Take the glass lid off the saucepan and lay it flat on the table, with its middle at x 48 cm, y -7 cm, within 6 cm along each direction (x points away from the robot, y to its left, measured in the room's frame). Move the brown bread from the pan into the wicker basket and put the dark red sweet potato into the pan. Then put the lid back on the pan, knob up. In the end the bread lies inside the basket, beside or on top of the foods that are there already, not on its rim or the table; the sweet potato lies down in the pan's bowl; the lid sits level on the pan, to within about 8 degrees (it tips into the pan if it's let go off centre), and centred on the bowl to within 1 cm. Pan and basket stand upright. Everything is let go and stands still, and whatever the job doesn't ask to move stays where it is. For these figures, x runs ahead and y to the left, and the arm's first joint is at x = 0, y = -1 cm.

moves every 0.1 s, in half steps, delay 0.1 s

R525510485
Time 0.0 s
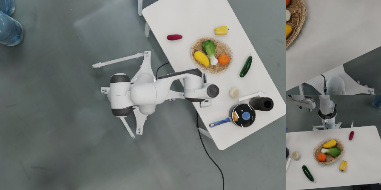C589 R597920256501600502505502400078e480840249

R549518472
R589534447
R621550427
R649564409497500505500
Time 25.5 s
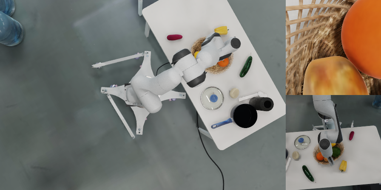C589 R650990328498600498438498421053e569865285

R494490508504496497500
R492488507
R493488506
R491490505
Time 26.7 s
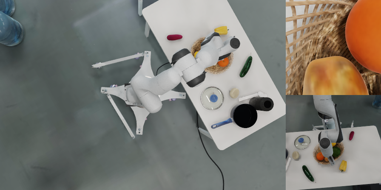C589 R649988329499600500440500420053e568864285

hold
hold
hold
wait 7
R504500502500500500514
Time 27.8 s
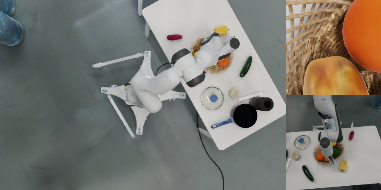C589 R649988329499600500440500420053e568864285

R504498502500500500510
R502480501500500500506
R502460501
R488428503500496500500
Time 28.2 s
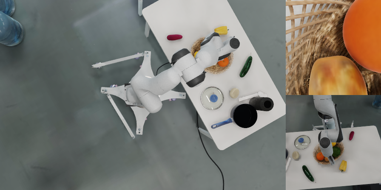C589 R649987329500600500440500420061e567862285

R473400505499490502500
R432378512498478504517
R397368516496468503517
R354396524496462503510
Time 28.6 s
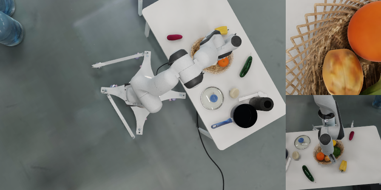C589 R646973332501600502445502416079e561856282

R323430529495458502500
R303466528495458502500
R299486527496458500500
R304494527496458498500
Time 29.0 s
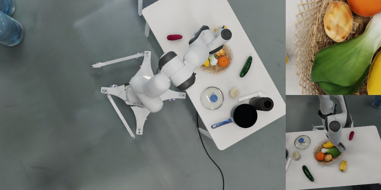C589 R620965340498600502462501407078e547845279

R311494526497458496500
R315492527498458495500
R318490529498458495500
R323490529498458495500
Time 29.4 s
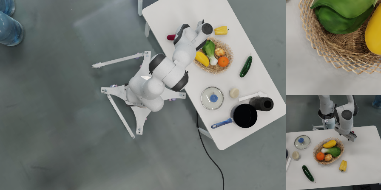C589 R596966347497600501479500402078e538841277

R326490531498460495500
R348490526499464493500
R368490522499470493500
R404492512499478493500
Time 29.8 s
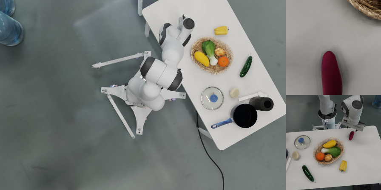C589 R567965354497600501502501400078e529838275

R432492508498484495500
R464494501498492495500
R486494496498496495500
R496496494
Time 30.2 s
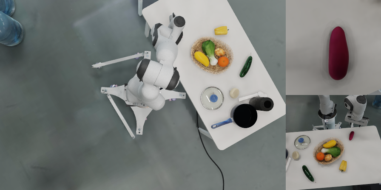C589 R558965355498600500509501400078e525837274

R501496494
R501496494
R501496494
R500496496
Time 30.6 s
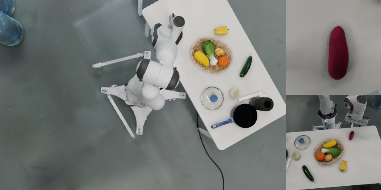C589 R559965355499600500509500400078e525837274

R500496496
hold
hold
hold
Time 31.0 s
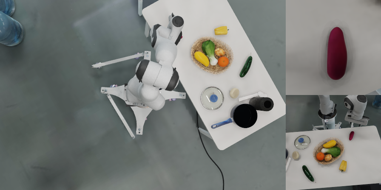C589 R558964355500600500509500400078e525836273

hold
hold
hold
hold
